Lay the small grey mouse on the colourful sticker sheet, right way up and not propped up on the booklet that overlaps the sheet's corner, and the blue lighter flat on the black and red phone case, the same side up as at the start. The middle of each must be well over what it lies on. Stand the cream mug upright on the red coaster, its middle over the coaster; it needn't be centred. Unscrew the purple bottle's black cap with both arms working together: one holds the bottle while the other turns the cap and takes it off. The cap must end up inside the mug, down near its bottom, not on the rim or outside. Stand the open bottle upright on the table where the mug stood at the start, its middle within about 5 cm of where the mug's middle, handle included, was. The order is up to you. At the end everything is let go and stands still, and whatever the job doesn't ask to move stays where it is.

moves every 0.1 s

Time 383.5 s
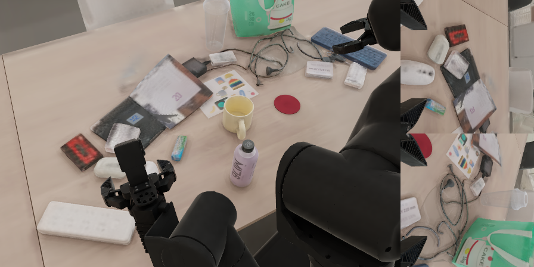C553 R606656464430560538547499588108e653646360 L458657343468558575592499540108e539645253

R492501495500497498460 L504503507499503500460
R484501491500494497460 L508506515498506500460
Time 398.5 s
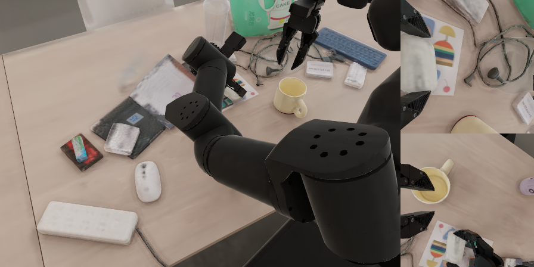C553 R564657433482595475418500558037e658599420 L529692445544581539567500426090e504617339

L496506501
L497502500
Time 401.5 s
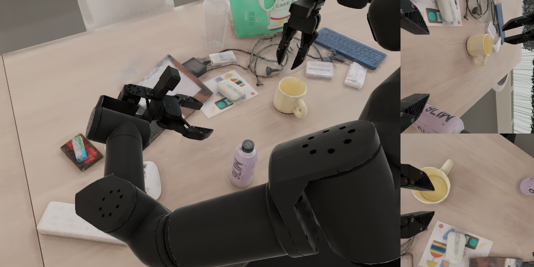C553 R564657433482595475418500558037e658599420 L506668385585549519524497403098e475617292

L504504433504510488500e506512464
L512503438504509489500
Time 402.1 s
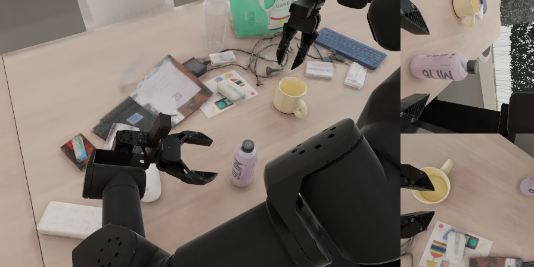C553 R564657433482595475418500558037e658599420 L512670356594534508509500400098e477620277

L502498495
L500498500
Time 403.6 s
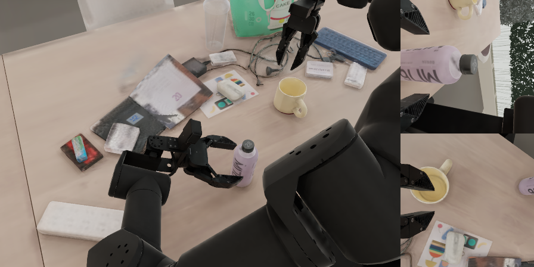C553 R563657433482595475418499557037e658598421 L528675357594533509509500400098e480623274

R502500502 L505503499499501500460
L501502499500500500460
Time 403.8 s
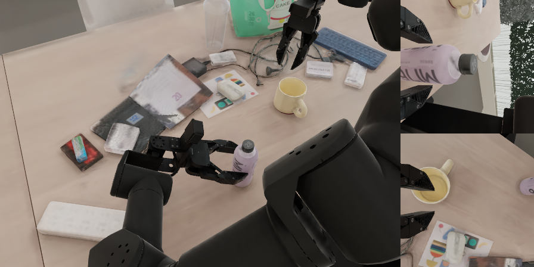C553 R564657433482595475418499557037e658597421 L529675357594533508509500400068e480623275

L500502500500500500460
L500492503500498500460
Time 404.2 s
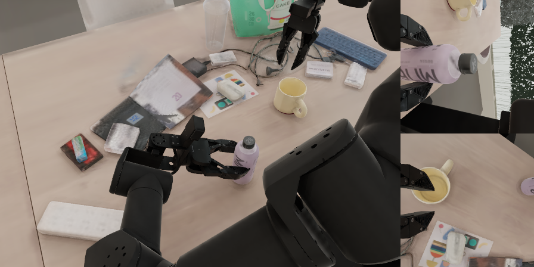C553 R564657433482595475418499557037e658597421 L530673358594534510511499401060e479622273

L500487541501487500460
R493493494502497499511 L501494547501486500490
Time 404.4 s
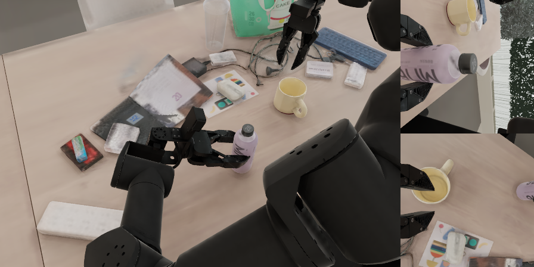C553 R564657433483595476418500557038e658597421 L529671368592534521523499403060e479622274

R487487489504495498511 L501496549501486500490
R470477475507489498508e469503513 L501497549501485500490
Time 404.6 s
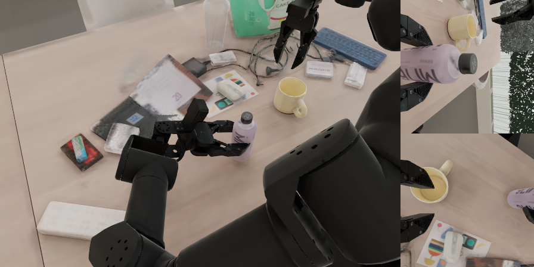C553 R561654431486597478416500554046e653598423 L530671378589534531533499406060e480623277

R461472466509485497500e453501517 L501497549501485500490
R451471459511482497500 L501497549501486500490e510514515
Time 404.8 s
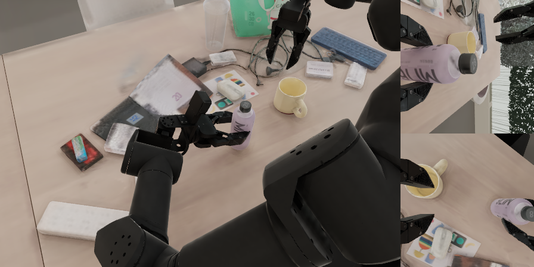C553 R555650426490598482412500547047e647598425 L530671386586534539541499409060e480625279

R448475457512481497500 L501497549501486500490e512515517
R448484454511481497500 L502503544501488499490
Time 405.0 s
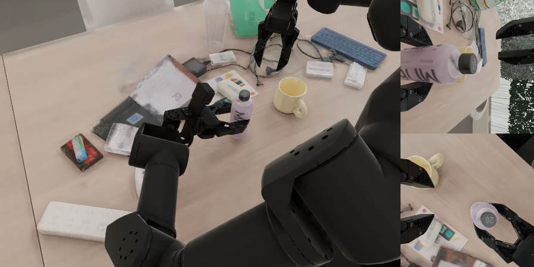C553 R545645418495599489407499536047e633599428 L530670396581534547550500414060e483628282

R449490456511482496500e428473507 L502511537500491500490
R462495468508488497500e445473503 L500515521500495500490
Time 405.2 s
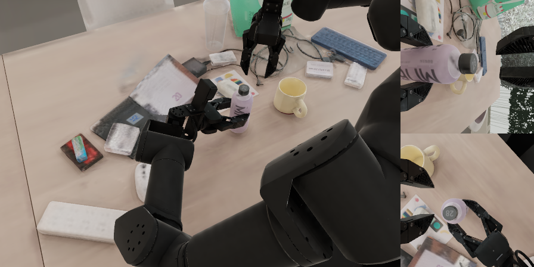C553 R533643407499600496402500522047e617594430 L530673405578534553557500418060e486630287

R474496479506492498500 L500513508
R488499491503497499500 L500508501
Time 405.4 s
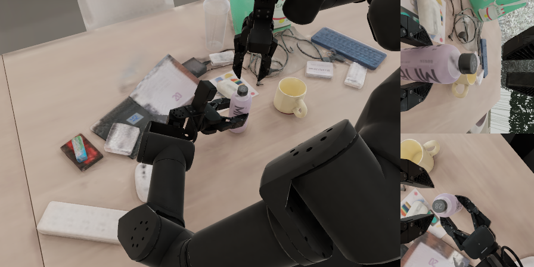C553 R529643404500600500402500518047e611591429 L530675406577533554557500418060e487631288

R495499496 L502503500
L501502499
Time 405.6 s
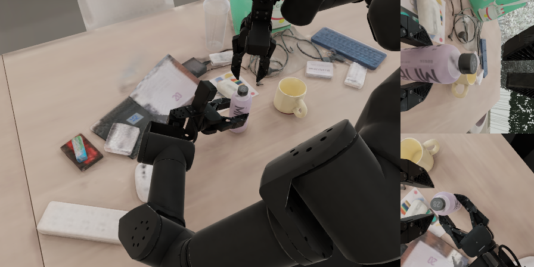C553 R529643404500600500402500518047e609591429 L530675406577533554557500418060e487631288

L501502499
L501502499
L501502499
L501502499
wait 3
R500508501
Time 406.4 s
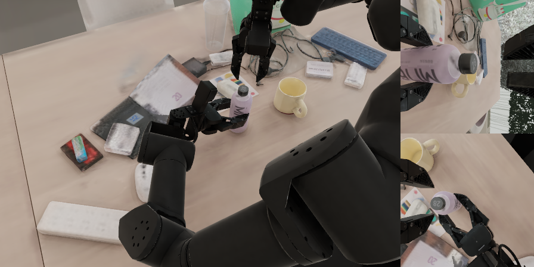C553 R528643404500600501402500518047e609591429 L530675406577533554557500418060e487631288

R500516501
R502524500
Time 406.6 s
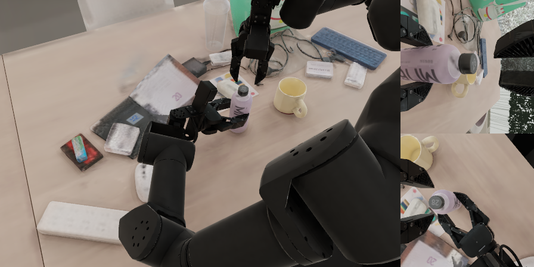C553 R528646404499600501402499517047e609592429 L530675406577533554557500418060e487631288

R502527501e504496502
R503523501e503490503
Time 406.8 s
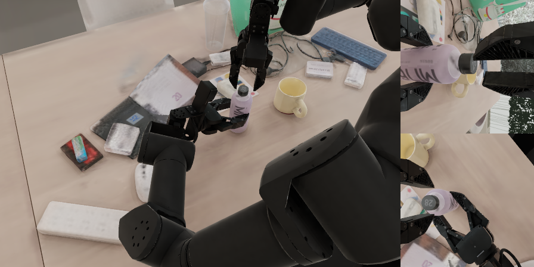C553 R528652403499600500402499517047e610592429 L530675406577533554557500418060e487631288

R503514503
R501507502500500500460
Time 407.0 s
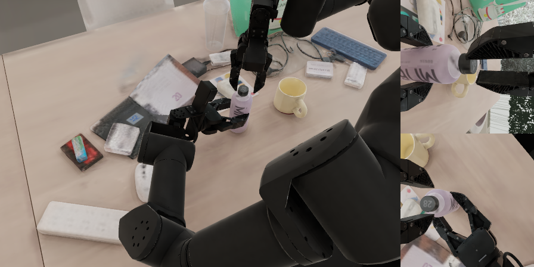C553 R528654404500600501402500517043e610591429 L530675406577533554557500418060e487631288

R501503501500500500460
R501502500500500500462e500489502
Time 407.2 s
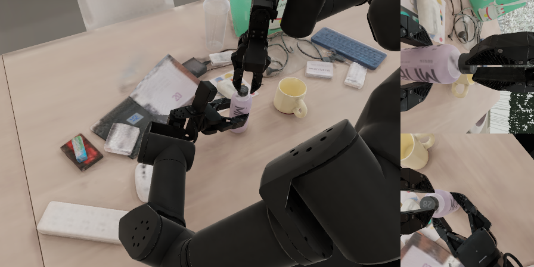C553 R529654404500600500402500517029e610590430 L530675406577533554557500418060e487631288

R500501500500500500472e500489502
R501501501500491500472
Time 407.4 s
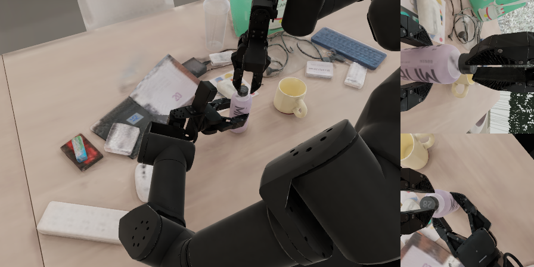C553 R529654404500600500402500517029e610588430 L530675406577533554557500418060e487631288

R501501500500482500472
R501501501499471500490
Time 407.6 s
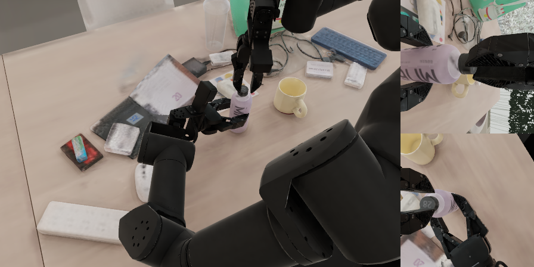C553 R529654404500600501400500498029e612587430 L530675406577533554557500418060e487631288

R501501501499462500490e505485503
R500501501499459500490e498485502
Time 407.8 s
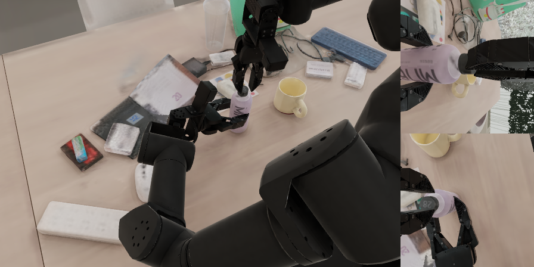C553 R529654404499600500405499468029e613585431 L530675406577533554557500418060e487631288

R501501501500458499490
R500501501500458499490
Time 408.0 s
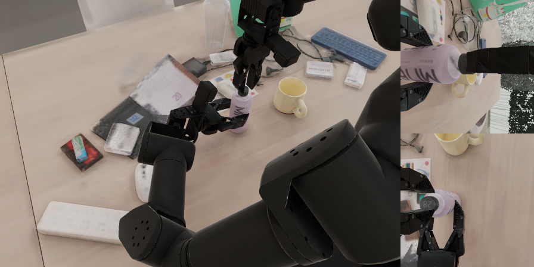C553 R529654404499600501420500440029e610583431 L530675406577533554557500418060e487632288

R500501501500459499490
R500499501499459499490
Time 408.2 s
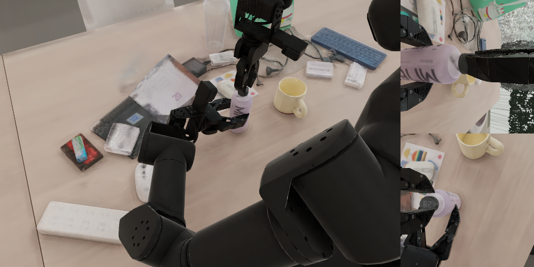C553 R529654404499600501442500419029e605582430 L530675406577533554557500418060e487632288

R500497500499458499490
R500497500500467500490
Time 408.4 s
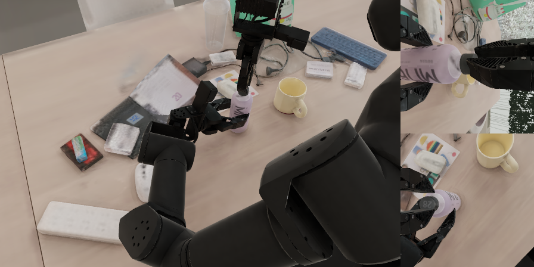C553 R529653404499600500468500405029e599581428 L530675406577533554557500418060e487632288

R500498500500476500490
R500499500499489499490
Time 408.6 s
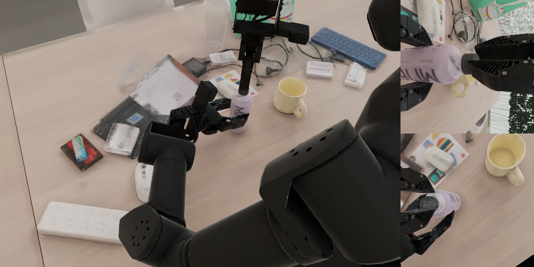C553 R529653404499600500482500402029e596581427 L530675406577533554557500418060e487632288

hold
hold
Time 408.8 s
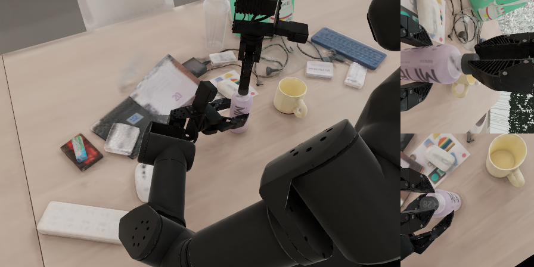C553 R529653404499600500483500401029e595581426 L530675406577533554557500418060e487632288

hold
hold
R501491501
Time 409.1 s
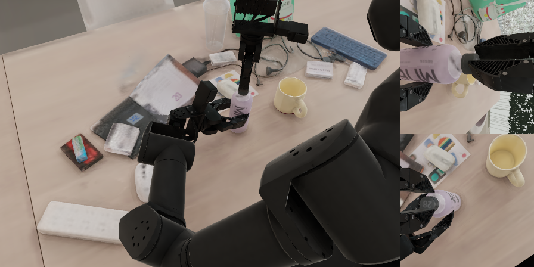C553 R529653404500600500483500402029e595580426 L530675406577533554557500418060e487632288

R501483501500502500490
R519482511500508500490
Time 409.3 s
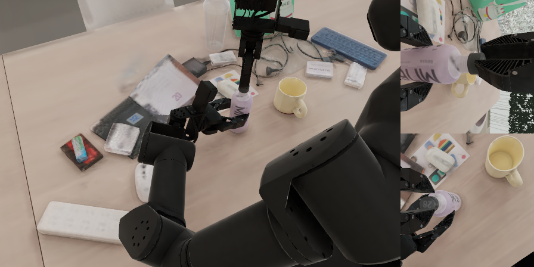C553 R530650405500600500480500402029e598578427 L530675406577533554557500418060e487632288

R538486521500513500490
R554498529499516500490
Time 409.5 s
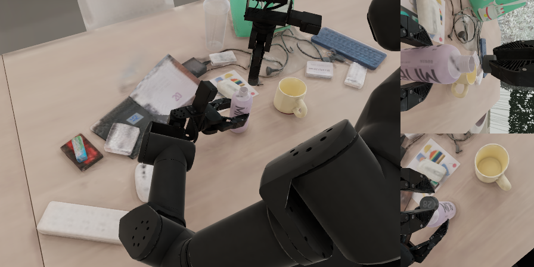C553 R538648411500600501470501405029e608577430 L530675406577533554557500418060e487632288

R560507529499517500490
R563512529498519500490
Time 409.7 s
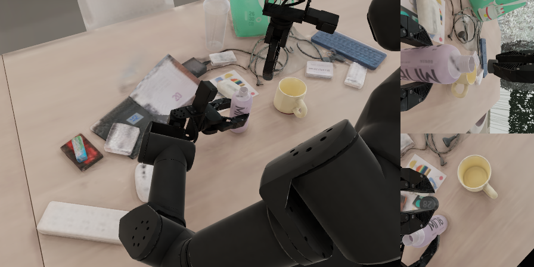C553 R550650417500600502459502409029e622578432 L530675406577533554557500418060e487632288

R562512528498519500490
R556524525498518500490 L499500500499500500539
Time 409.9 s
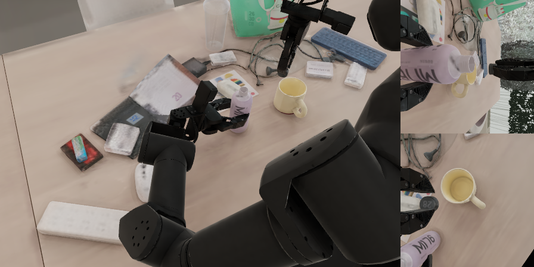C553 R563654424500600502447502415029e636579431 L530675406577533554557500418061e487632288

R550535522498518501490 L499500500499500500539
R531548510497512500490 L499499500500500500535
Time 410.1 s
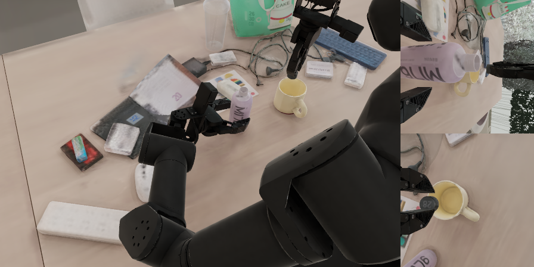C553 R570660428500600502439502420029e644581430 L531677405577535553557498418080e487632288

R515554501497506500490e510525494 L498493503502500500517
R504543494497501500490e500523497 L490490497502499500505
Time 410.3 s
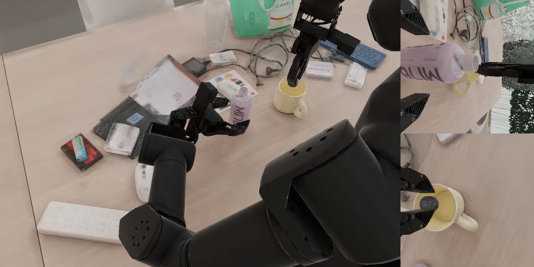C553 R574673430500600502436502423029e646586428 L530676405577534553557499418097e486631288

R501530492497501500490 L482488490
R497519494 L469484480
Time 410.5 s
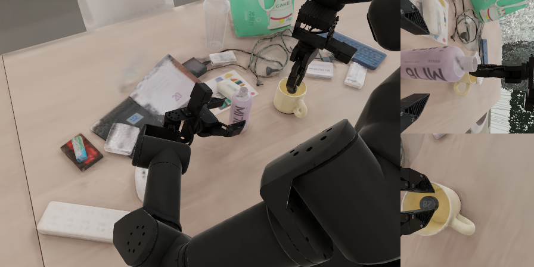C553 R574678429501600502436502423029e646589428 L526674402577534554557500418097e485629285

R497516495 L462481474
R498508496 L464483478
